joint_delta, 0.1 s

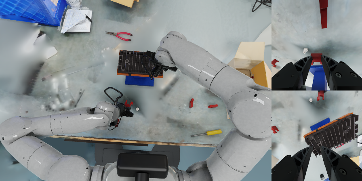R joints 47 -75 -52 -90 32 -15 52, 488 -68 254, 23 8 -97, 43 89 17, 24. L joints 28 -27 1 -135 62 -25 -55, 319 82 60, 35 -30 -89, 37 91 -16, 32. Camera 99 18 1038, 31 2 -95, 5 -100 0

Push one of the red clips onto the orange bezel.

R522616480439560578529500 L523584449539492505698468
